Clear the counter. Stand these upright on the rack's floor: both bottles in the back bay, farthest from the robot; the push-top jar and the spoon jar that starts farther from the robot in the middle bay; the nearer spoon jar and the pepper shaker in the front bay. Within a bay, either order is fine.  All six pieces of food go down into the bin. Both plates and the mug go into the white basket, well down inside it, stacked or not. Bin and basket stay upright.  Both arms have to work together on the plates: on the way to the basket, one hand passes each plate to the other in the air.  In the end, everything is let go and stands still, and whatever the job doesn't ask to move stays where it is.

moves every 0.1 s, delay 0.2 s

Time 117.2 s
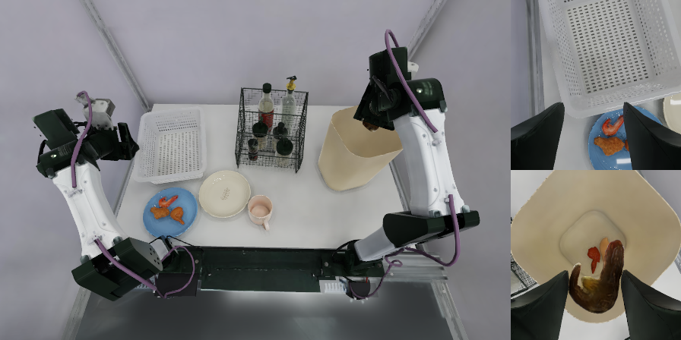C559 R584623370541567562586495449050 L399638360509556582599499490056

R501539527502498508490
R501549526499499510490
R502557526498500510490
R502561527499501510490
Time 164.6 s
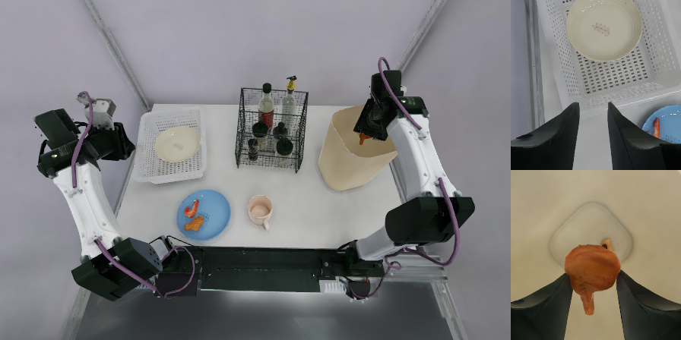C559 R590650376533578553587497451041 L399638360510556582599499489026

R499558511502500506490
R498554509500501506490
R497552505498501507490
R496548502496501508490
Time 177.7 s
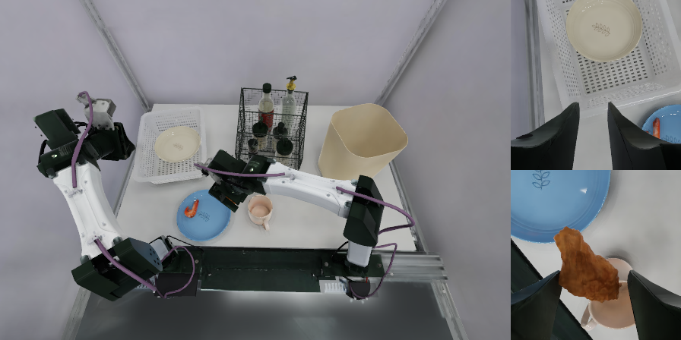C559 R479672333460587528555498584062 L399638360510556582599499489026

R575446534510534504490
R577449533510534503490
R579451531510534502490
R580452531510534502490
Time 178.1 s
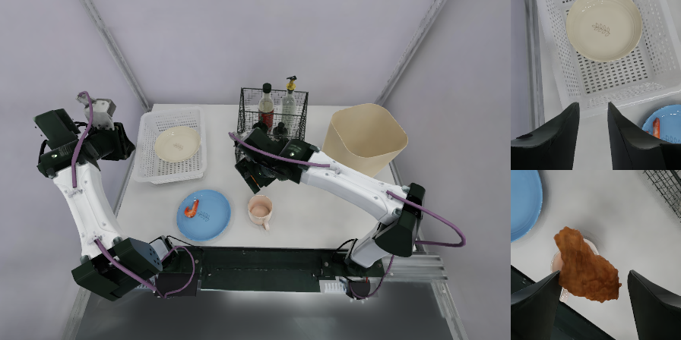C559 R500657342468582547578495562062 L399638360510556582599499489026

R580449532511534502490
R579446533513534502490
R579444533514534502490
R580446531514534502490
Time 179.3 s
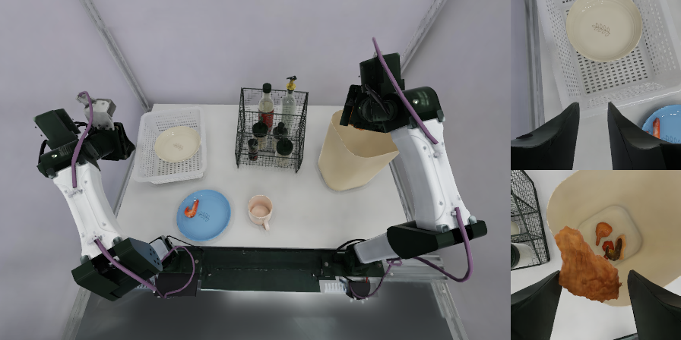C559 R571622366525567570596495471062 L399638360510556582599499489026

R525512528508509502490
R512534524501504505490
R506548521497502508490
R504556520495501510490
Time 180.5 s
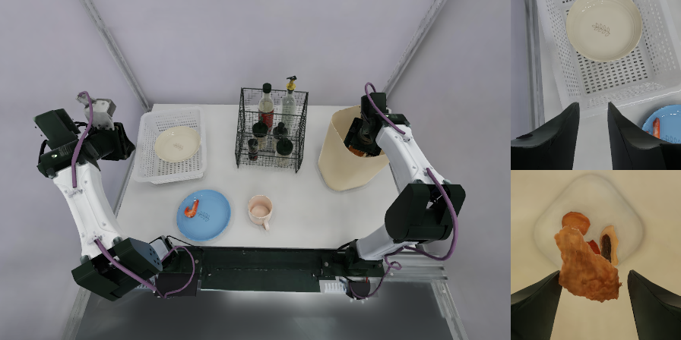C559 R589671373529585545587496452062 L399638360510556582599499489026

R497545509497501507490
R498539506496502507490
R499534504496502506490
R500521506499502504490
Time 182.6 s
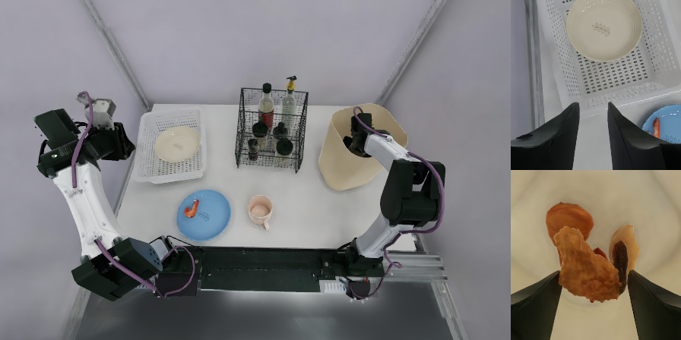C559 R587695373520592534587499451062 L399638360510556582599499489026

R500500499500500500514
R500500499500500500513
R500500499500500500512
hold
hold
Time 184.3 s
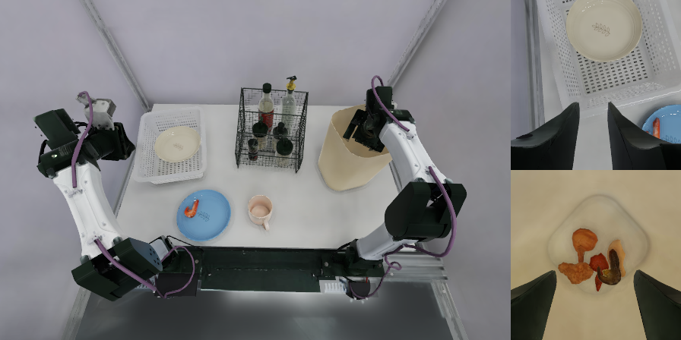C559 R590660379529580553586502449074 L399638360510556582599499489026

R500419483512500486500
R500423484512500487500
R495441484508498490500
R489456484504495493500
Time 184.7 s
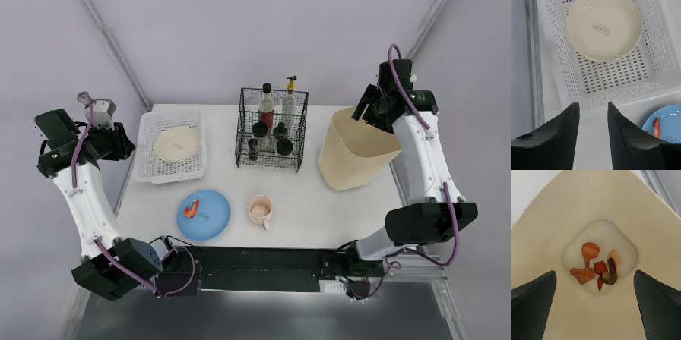C559 R589633378535568565587503450074 L399638360510556582599499489026

R469478482502486495500
R452493481501478496500
R434511478501469496500
R423522478501462497500
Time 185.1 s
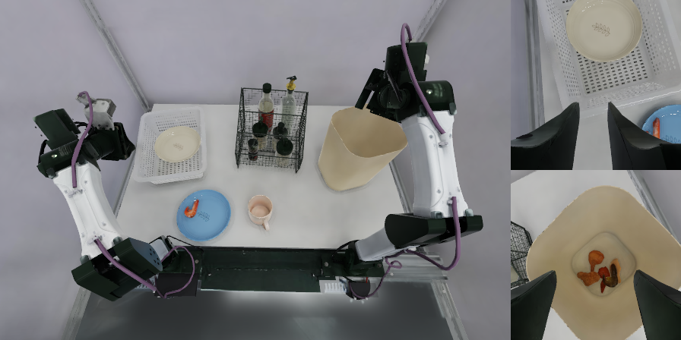C559 R583619375533560573590502457074 L399638360510556582599499489026

R417528481502459499500
R414528485503457500500
R411527487504457501500
R409526486505456501500
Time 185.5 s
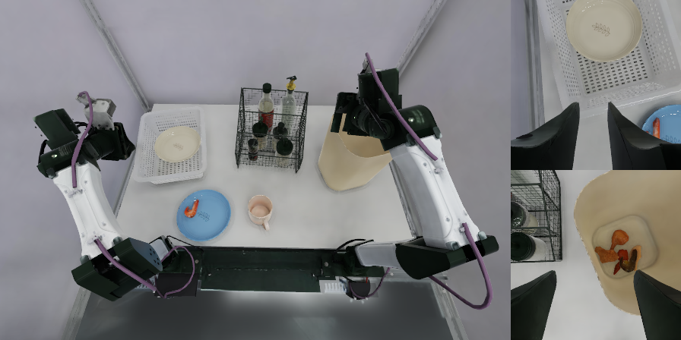C559 R561626365507562578600500491074 L399638360510556582599499489026

R409523484505456502500
R409522483506456503500
R409521482506456504500
R408523480505455504500
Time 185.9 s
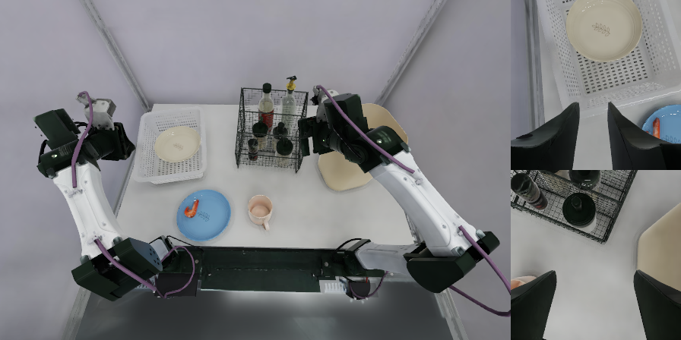C559 R535636359474563573594500533074 L399638360510556582599499489026

R408527480504455504500
R407532479503454503500
R409536477503454503500
R410536474503454503500
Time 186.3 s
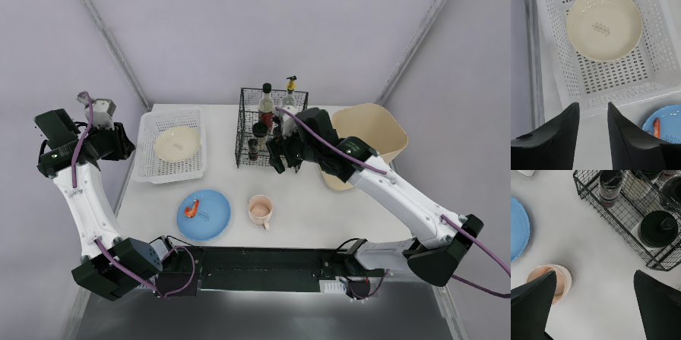C559 R510644353445561557573501569074 L399638360510556582599499489026

R412536472503453504500
R414536470502453504500
R414530470502452505500
R414523469502451506500
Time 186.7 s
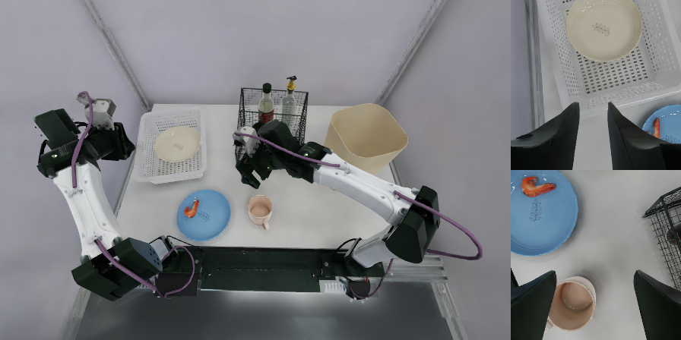C559 R486659346428564528539504592074 L399638360510556582599499489026

R414519468502450507500
R418521465501450507500
R425529465500453505500
R432536464499456503500
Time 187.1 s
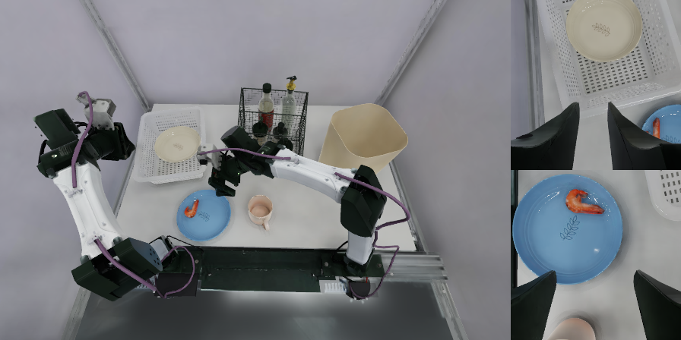C559 R459669340422562495497504600074 L399638360510556582599499489026

R450538469499467502500
R466539473499477501500
R489527477497486500500
R496510484497491501500
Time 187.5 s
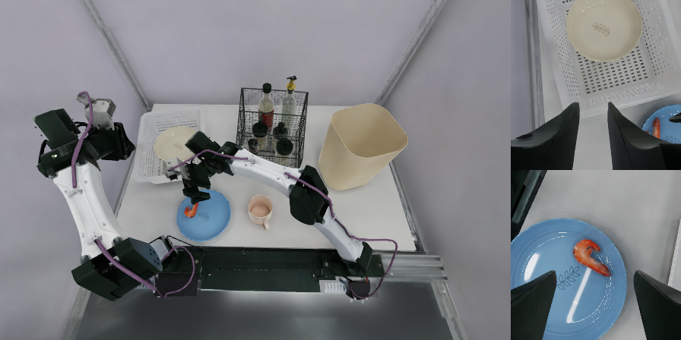C559 R436679336426560469462500592074 L399638360510556582599499489026

R497499489498493502500
R497496490498494503500
R498499490498495502500
R500504489497495501500
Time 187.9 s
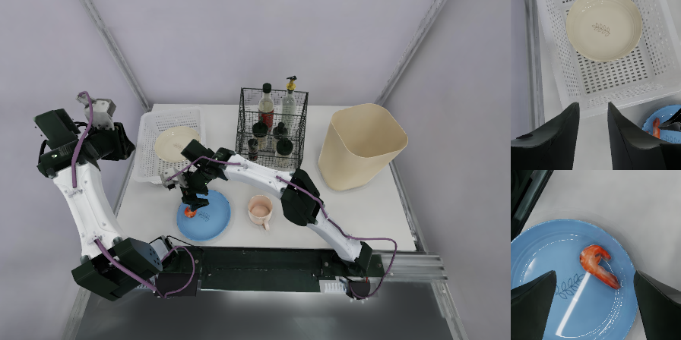C559 R434683333429561465456500590074 L399638360510556582599499489026

R500505491497496500500
R501506494497497500500
R501507496
R501506498
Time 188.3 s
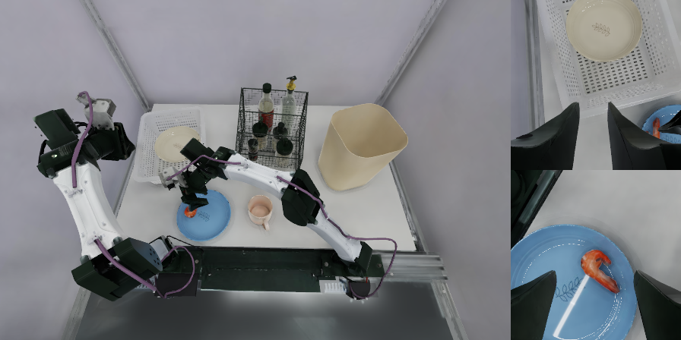C559 R433682331429559462453500588074 L399638360510556582599499489026

R501505498
R501504500
R501503500
R501502500
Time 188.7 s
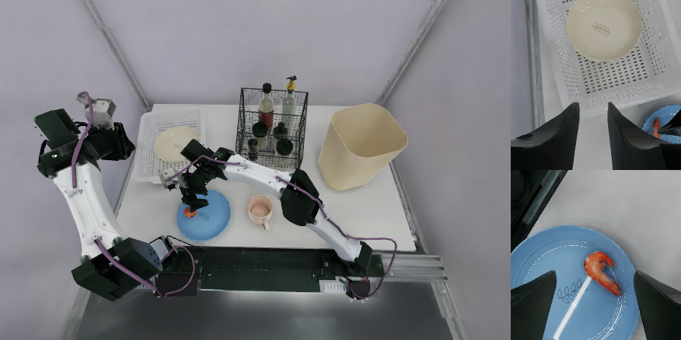C559 R433683331429558460452501588074 L399638360510556582599499489026

R501502500
hold
hold
hold
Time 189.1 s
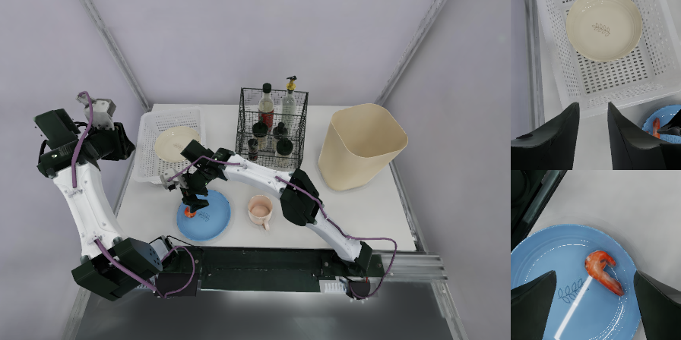C559 R434684331429558460452502588074 L399638360510556582599499489026

hold
R493511500501501501487
R486523499502501502487
R486533500502501502490
R486536500
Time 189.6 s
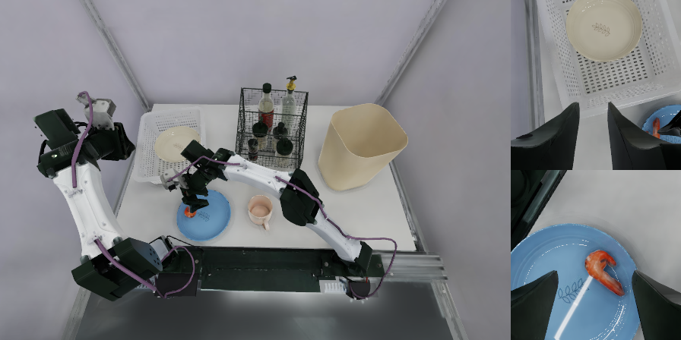C559 R434685331429558460452502588067 L399638360510556582599499489026

R490530501
R491519504503502502500
R491511506503502503500
R491509507503502503500
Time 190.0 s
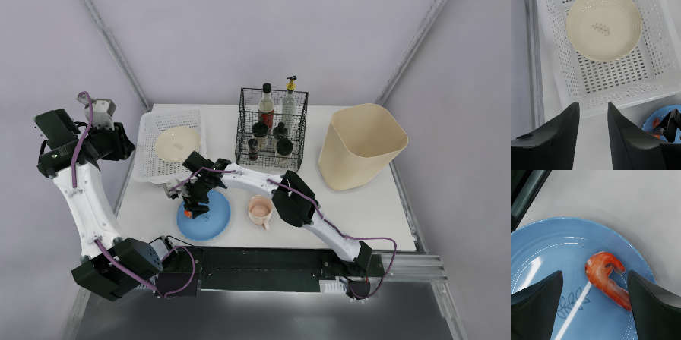C559 R433697329431559458451505587062 L399638360510556582599499489026

R494510504503502503500
R497511502503502502500
R498509499502502501500
R497501498503502502500
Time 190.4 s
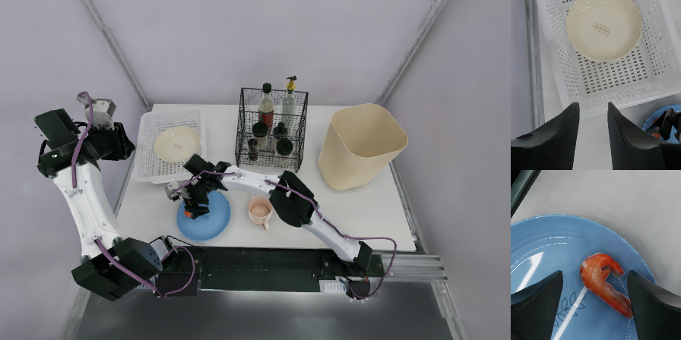C559 R432701329430559458451504587062 L399638360510556582599499489026

R499500497503502501500
R504502494502502499500
R504501496502503498500
R504501497501503497500
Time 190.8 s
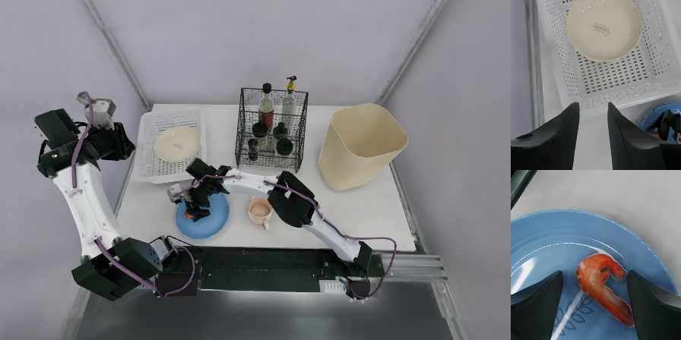C559 R432704328429557458450502587061 L399638360510556582599499489026

R504501497501503496500
R504501497500503496500
R504501497500503496500
R504501497500503496500
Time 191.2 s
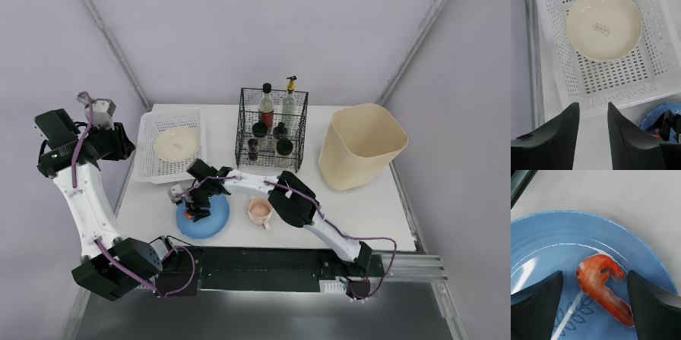C559 R432704328428556458450500587061 L399638360510556582599499489026

R504501497500503496500
R504501497500502496500
R504501498500501497500
R504501500
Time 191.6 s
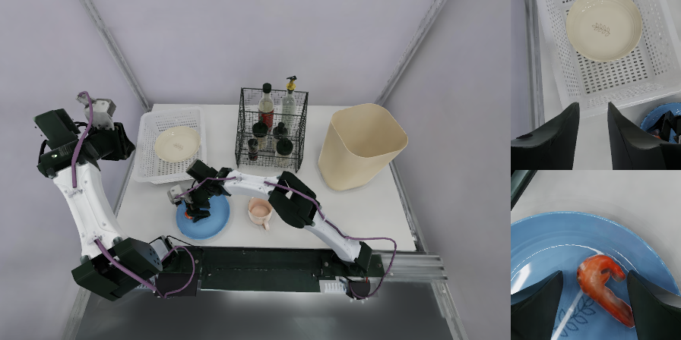C559 R432704327428557460451500587061 L399638360510556582599499489026

R504501500
R503500500
R502500500
R502500501
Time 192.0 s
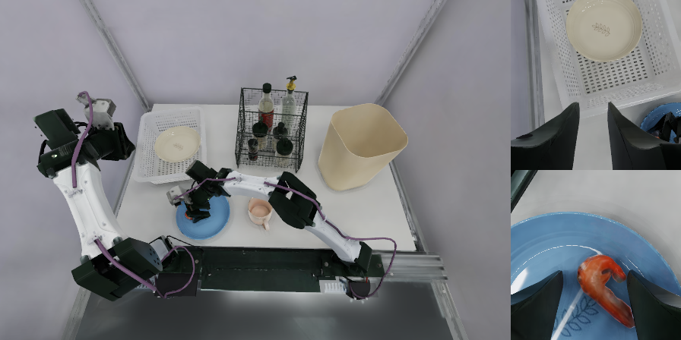C559 R432704327429558461452501588061 L399638360510556582599499489026

hold
hold
hold
hold
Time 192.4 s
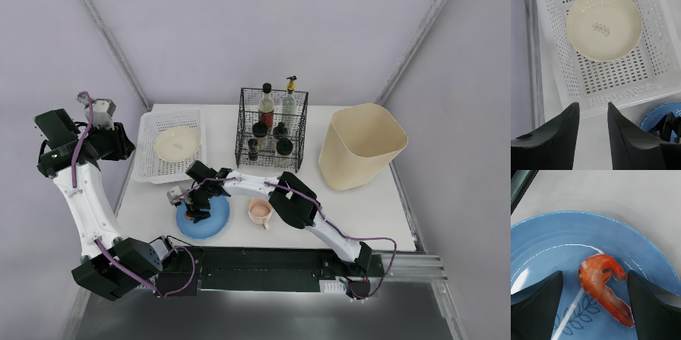C559 R432704327429559460452501588061 L399638360510556582599499489026

R500500501500500500460
R499500500500500500460
R499500500500500500460
R499500500500500501462
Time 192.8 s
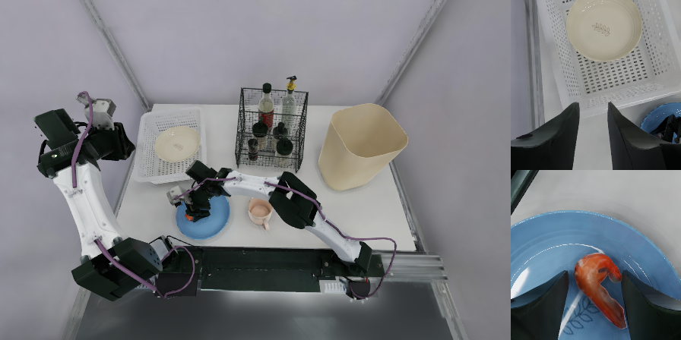C559 R433704326429559460452501588045 L399638360510556582599499489026

R499500501500500501462
R499500501500500501462
R501488499499501499490
R503474499499501498490
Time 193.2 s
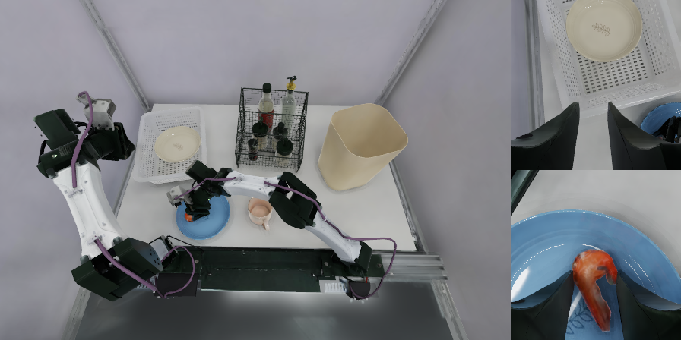C559 R433704326430559460452501588040 L399638360510556582599499489026

R505456503500505499490
R505439509502508502490
R518425520504519507490
R530414528507528511490
R548416535508536511490
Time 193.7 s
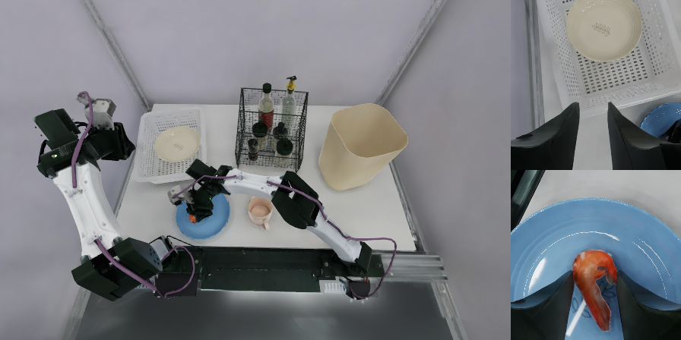C559 R437702325434564460455510589040 L399638360510556582599499489026

R550418546510541513490
R551426549510543512490
R555437547509544510490
R557440545508543508490
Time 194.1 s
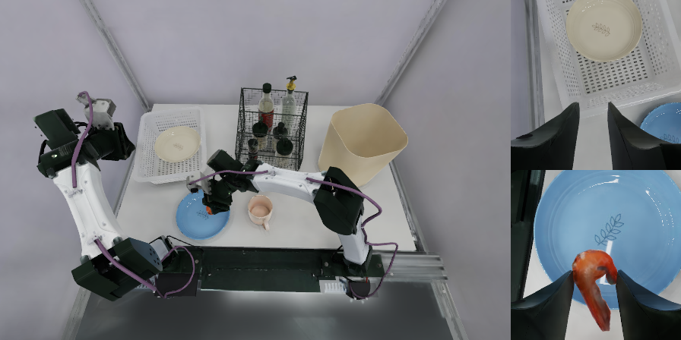C559 R459684328428568484486509599040 L399638360510556582599499489026

R559440543508543508490
R560438543509542507490
R564440540508542506490
R567443538508541505490
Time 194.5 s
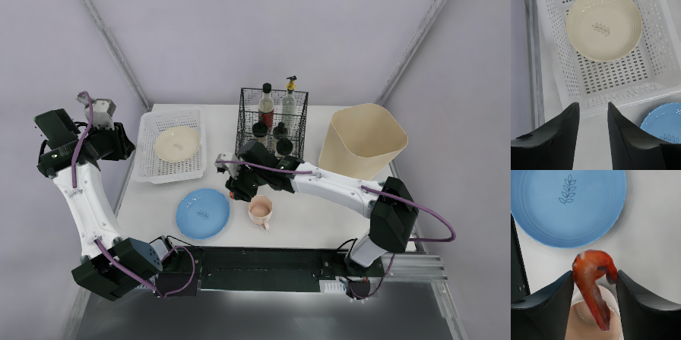C559 R478672336428569512522506597040 L399638360510556582599499489026

R570447537507541503490
R573450537506541502490
R574450537506541502490
R573445538508542503490
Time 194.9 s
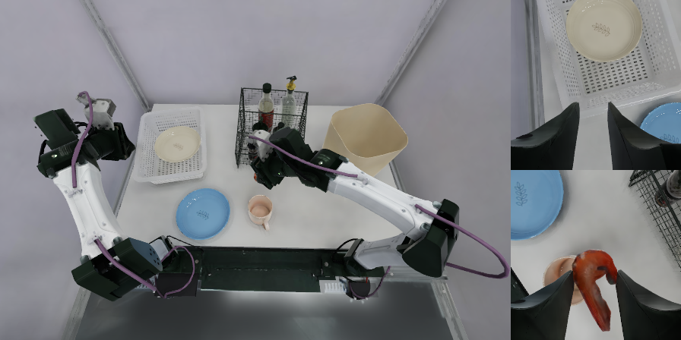C559 R502656344441567544561502579040 L399638360510556582599499489026

R573439538510542504490
R574438537511541504490
R576440537511541503490
R578443536510542502490
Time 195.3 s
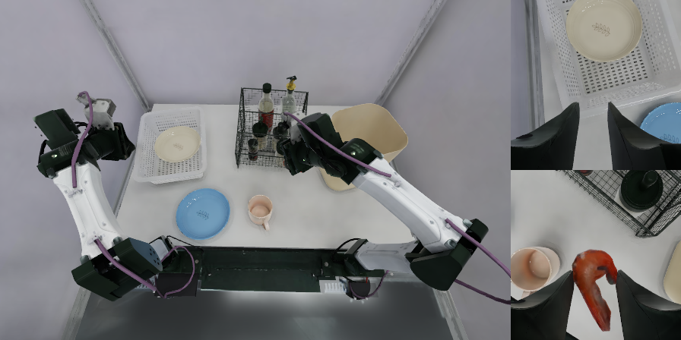C559 R526646352465570563587499550040 L399638360510556582599499489026

R579446535510542502490
R579449535509542501490
R580454535508542500490
R580457536509541500490
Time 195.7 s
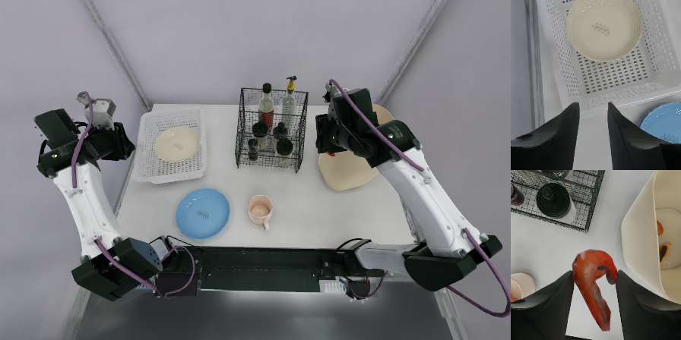C559 R550632359493567574599497511040 L399638360510556582599499489026

R582458537510541500490
R573469538512535500490
R564479540513530500490
R542498535510519501490
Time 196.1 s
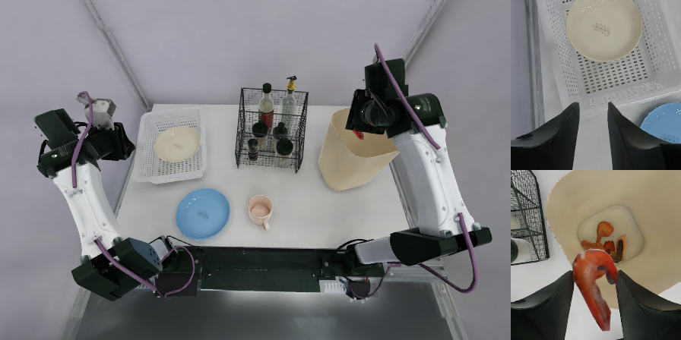C559 R571624366520567571597496476040 L399638360510556582599499489026

R525506533509511502490
R513523531506506504490
R507540529502503507490
R505553529499502509490
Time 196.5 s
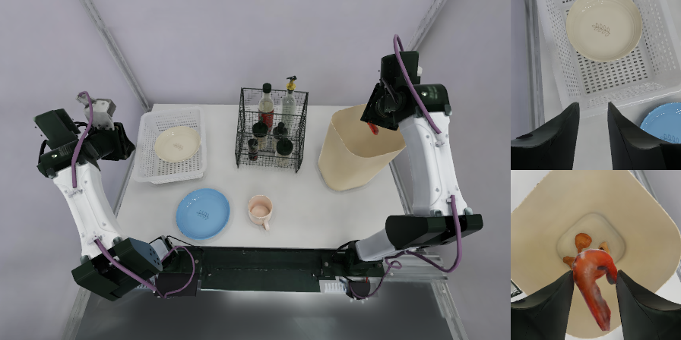C559 R587628371537569562588496453040 L399638360510556582599499489026

R504556531499501510490
R503556533502501508490
R502556534504500507490
R501555532507500505490
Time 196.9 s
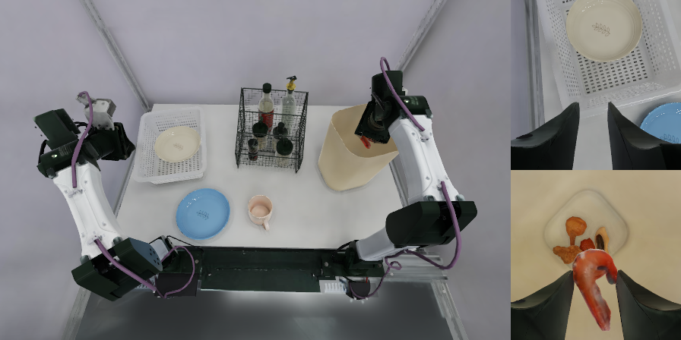C559 R589649371533580550587495451040 L399638360510556582599499489026

R502552531509500504490
R501550528508501504490
R500547526507501505490
R499543524505501506490
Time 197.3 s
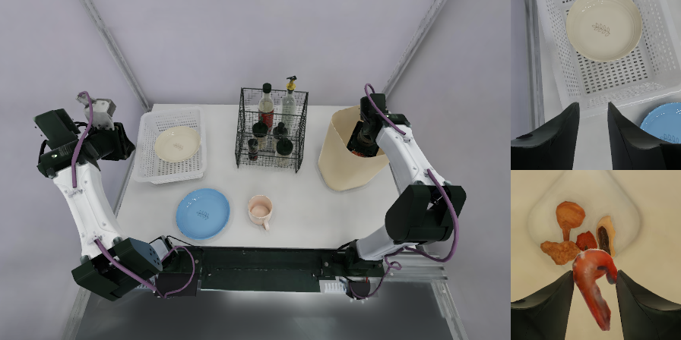C559 R588671370528587541587494452040 L399638360510556582599499489026

R498541521503501507490
R499535519502501506490
R500531517502501505490
R501517518504501503490
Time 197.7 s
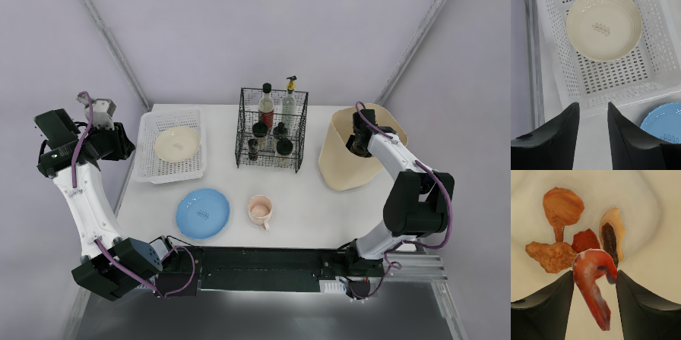C559 R587688368523591533587495451040 L399638360510556582599499489026

R503506520507501501490
R504498523509501500490
R504496523510501500490
R504496523510501500490
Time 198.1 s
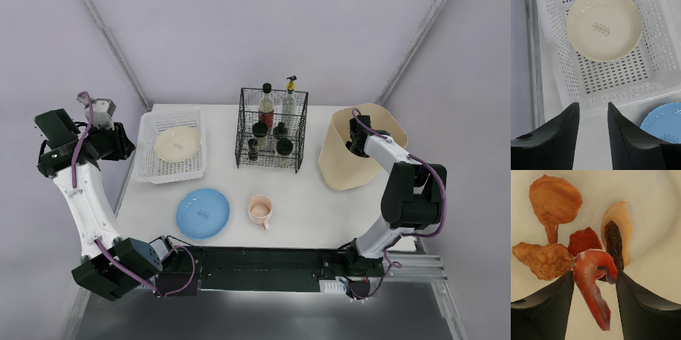C559 R586695367521594528587495451040 L399638360510556582599499489026

R504496523510501500490
R504497521509501500490
R503497517507501500490
R501498513505500500490
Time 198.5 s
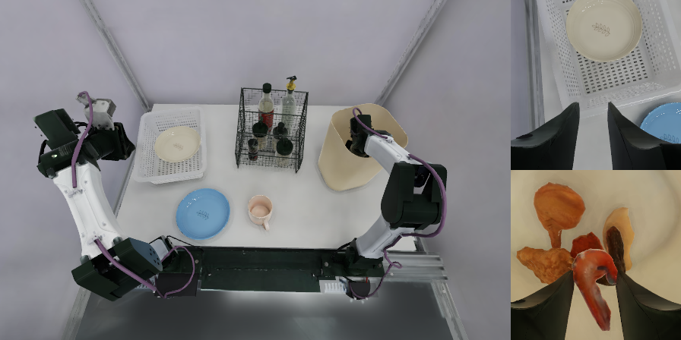C559 R587694369521593531587497451040 L399638360510556582599499489026

R500498509503500500490
R500498505
R500498503
R500497502
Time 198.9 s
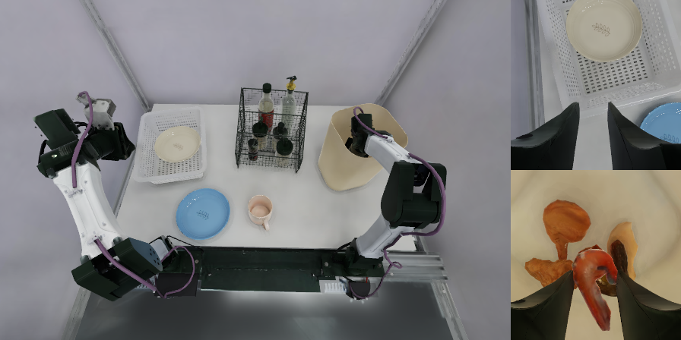C559 R587694372521592534587499450040 L399638360510556582599499489026

R500498501
R500498501
R500498501
R500498501
R500498501
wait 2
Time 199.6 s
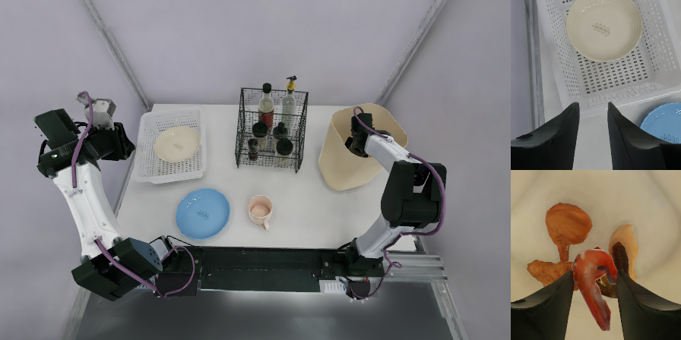C559 R587694373521591535587500450040 L399638360510556582599499489026

R500501498
R500501498
R500501498
R500500498
R500501498
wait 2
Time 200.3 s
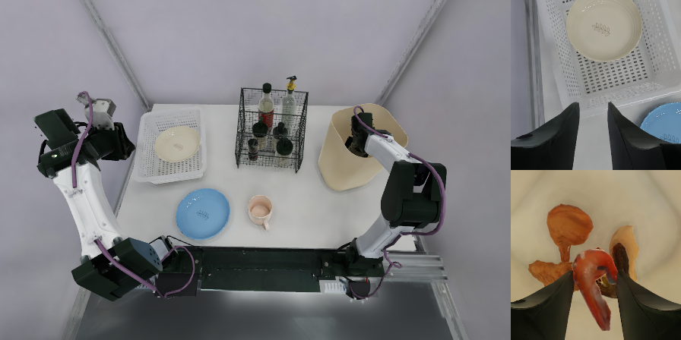C559 R587694373521591535587500450040 L399638360510556582599499489026

hold
R500500499500500500514
R500500499500500500513
R500500500500500500513
hold
